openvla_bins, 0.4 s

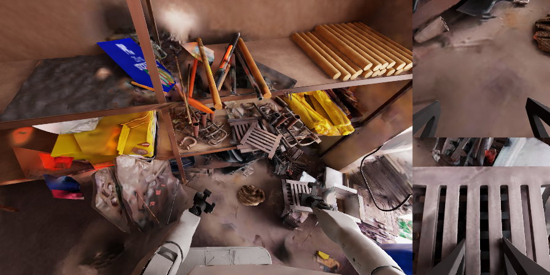R 580 348 995, 9 -2 100, 99 12 -9, 36. L 12 385 1064, 43 -15 89, 83 46 -32, 89. Base. Camera 1212, 1 -57 -82

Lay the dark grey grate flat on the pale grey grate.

125 130 135 129 127 128 0 128 128 128 128 128 128 253 128 128 128
